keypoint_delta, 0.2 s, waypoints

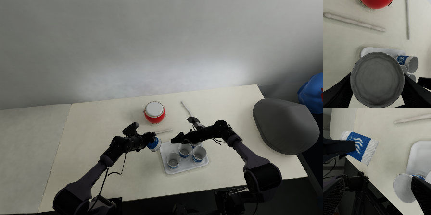R 73 837 368, -82 57 1, 54 78 31, 99. L -80 853 376, 41 80 43, 79 -55 27, 63. Camera 1067, -1 83 56, 100 2 0

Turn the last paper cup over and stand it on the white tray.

R511476495493452566471487466 L498473502515463509573476490
